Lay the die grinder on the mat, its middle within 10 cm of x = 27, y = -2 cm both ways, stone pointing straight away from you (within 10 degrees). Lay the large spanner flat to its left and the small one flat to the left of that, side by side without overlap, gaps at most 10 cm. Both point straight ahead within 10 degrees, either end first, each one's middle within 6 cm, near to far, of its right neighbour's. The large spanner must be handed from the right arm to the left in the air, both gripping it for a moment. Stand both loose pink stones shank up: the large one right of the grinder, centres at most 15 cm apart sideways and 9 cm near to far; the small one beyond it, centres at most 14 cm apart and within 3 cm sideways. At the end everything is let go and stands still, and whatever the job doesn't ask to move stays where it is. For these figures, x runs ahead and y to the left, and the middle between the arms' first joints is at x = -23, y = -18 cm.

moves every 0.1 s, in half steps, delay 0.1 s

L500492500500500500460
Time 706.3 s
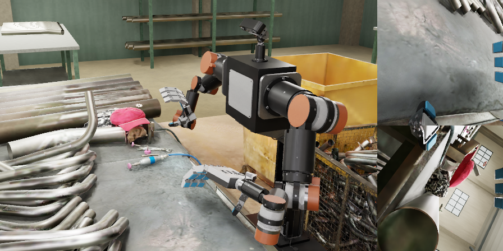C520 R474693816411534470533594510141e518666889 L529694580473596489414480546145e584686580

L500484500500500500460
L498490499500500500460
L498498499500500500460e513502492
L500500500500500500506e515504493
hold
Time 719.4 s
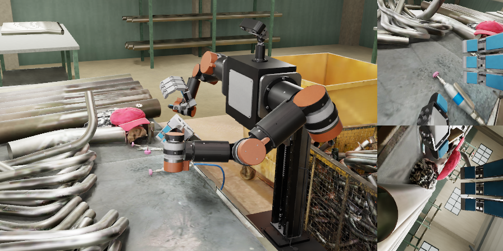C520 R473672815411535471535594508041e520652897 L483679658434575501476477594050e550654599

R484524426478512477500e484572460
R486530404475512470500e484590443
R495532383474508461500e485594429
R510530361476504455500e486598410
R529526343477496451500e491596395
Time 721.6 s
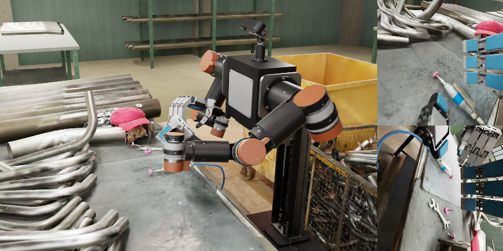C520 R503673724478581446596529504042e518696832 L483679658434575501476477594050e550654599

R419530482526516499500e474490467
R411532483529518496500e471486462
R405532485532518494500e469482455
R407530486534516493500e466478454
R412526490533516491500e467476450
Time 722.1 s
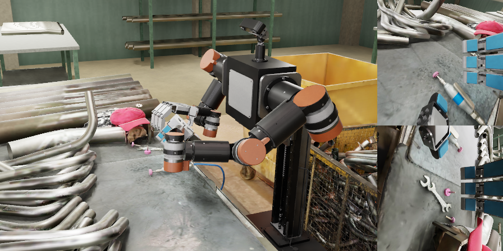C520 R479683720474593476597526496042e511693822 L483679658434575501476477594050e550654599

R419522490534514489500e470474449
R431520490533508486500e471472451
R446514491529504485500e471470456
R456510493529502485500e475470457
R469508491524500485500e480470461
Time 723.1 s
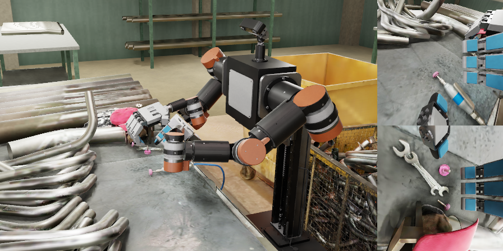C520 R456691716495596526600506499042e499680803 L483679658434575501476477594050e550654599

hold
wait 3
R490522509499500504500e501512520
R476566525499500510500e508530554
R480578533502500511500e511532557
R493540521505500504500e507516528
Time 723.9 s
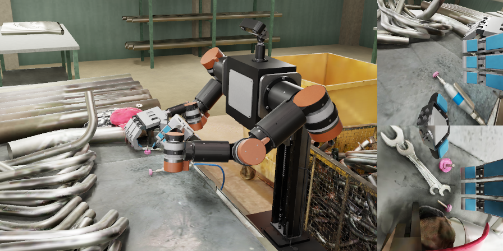C520 R453699719490596525599510499042e500683808 L483679658434575501476477594050e550654599

R498510506
hold
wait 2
R502502501500500506500
R502504501500500511500
R500506500
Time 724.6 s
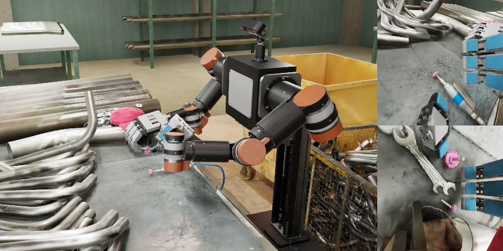C520 R453703720485595526599515499042e501685811 L483679658434575501476477594051e550654599

hold
hold
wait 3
R497500501500500487492
R494500500500500477492
R492500497498500487491
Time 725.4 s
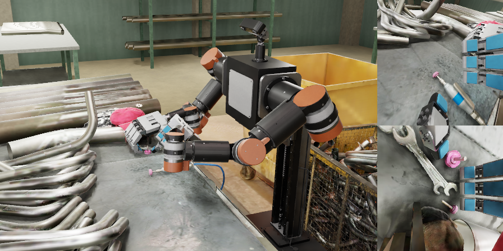C520 R452703720494596527600506500033e500684811 L483679658434575501476477594051e550654599

R495502496499500497493
R497502497
R499500497e486490503
R500502500e485490505
R499500502500500500483
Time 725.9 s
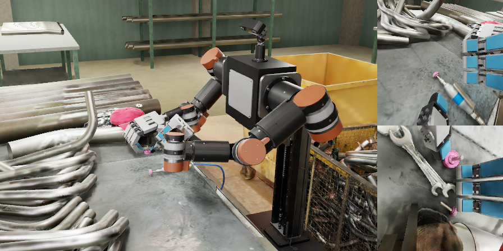C520 R451704720495596526600505499025e498683810 L483679658434575501476477594051e550654599

R500500500500500500483
hold
hold
hold
hold
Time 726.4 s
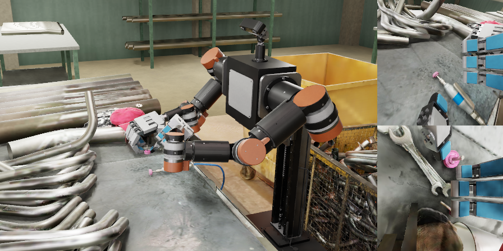C520 R451704720495596526600505499011e498682810 L483679658434575501476477594051e550654599

hold
R500492500
R500486500
R500482500
R500478500
R500488500
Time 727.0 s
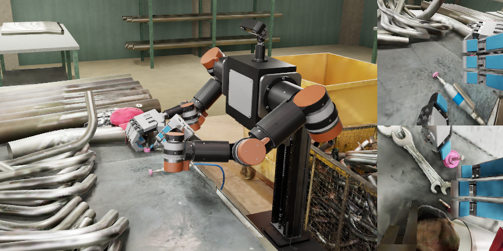C520 R451700720495596526600505499011e497681810 L483679658434575501476477594051e550654599

Re490494503
Re490494503
hold
hold
hold
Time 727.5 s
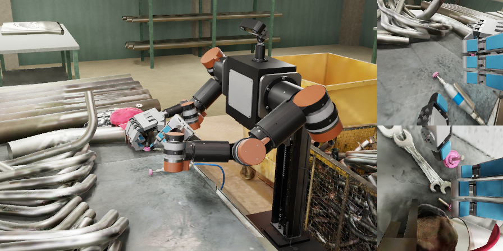C520 R451700720495596526600505500011e497681809 L483679658434575501476477594051e550654599

R544500478500494500500e510502484
R642502436500480500500e532504452
R710498418500470500500e550504431
R670494442500476500500e543502445
R575496476500488500500e520500475
R515500495
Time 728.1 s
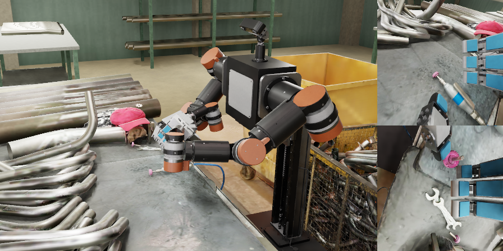C520 R487699706490596525598506517011e504681798 L483679658434575501476477594051e550654599

hold
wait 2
R500504500e501502503
R500512500e502504505
R500516500e502504507
R499508502e501502504
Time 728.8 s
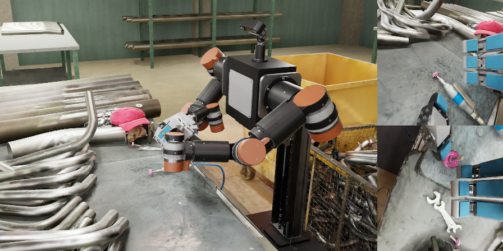C520 R487701706490596525598505517011e505682798 L483679658434575501476477594051e550654599

hold
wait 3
R500500500500500500522
R500500500500500500522
R500500500500500500509
hold
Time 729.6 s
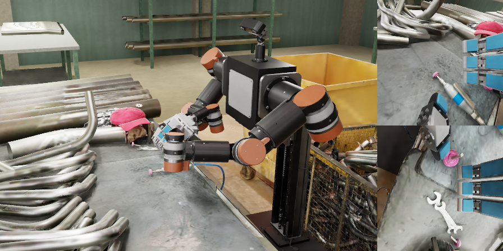C520 R487702706490596525598506517028e505682799 L483679658434575501476477594051e550654599

hold
hold
R503500503500500500510
R507500505500500500510
R505492504500500500505
R502484501
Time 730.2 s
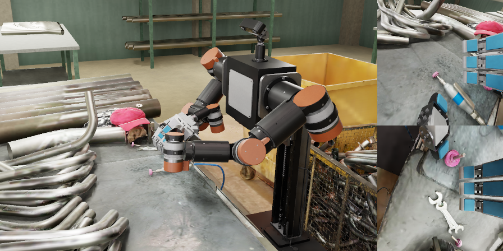C520 R488701707490596525598506517037e504682798 L483679658434575501476477594051e550654599

R501478498e484482490
R500474500e481480489
R498474499
R501476498
R501474498
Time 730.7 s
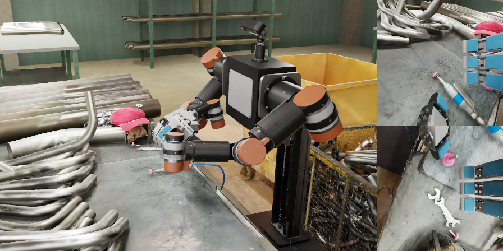C520 R488695707490596525598506517037e502678796 L483679658434575501476477594051e550654599

R500472500
R500470500
R501482498e488484492
R501496498e488488498
hold
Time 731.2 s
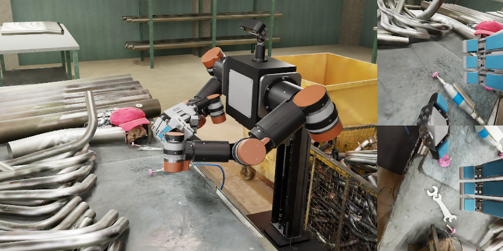C520 R488690707490596525598505517037e501676794 L483679658434575501476477594051e550654599

hold
hold
R493502502e496500505
R476508506503494503500e484500520
R457516512508488507500e471500539
R437524522511484510500e459498555
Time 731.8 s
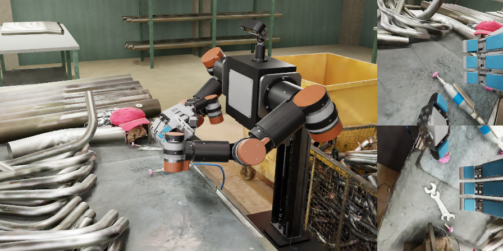C520 R483692708486595527597508522037e496675800 L483679658434575501476477594051e550654599

R423526532514482514500e453494570
R416524540516480514500e452488581
R415520546514478514500e454484588
R417514553512480513500e461480592
R421508559511482510500e468478590
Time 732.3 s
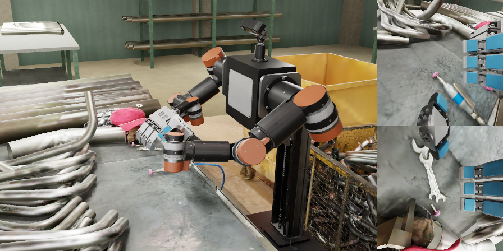C520 R464697717470589534590515541037e486673817 L483679658434575501476477594051e550654599

R433502557509484510500e475478582
R448500549507486509500e484478569
R462498540506490506500e490482552
R477498524503496503500e496490530
R493498508e499496510
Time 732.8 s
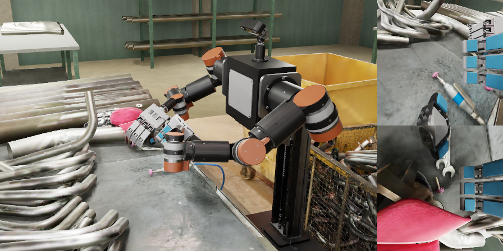C520 R450697729458584536582518554038e481668835 L483679658434575501476477594051e550654599

hold
hold
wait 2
R493504508
R483506517
R480508520
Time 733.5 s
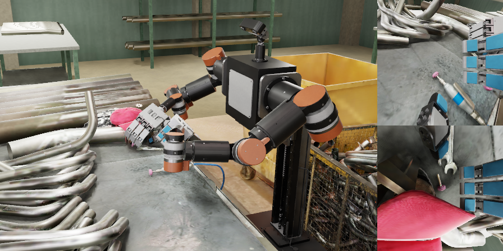C520 R448698732458583536582518554038e481668838 L483679658434575501476477594051e550654599

R486506516e516520514
R488510515e521526514
R491518514
R492512510
R498508506
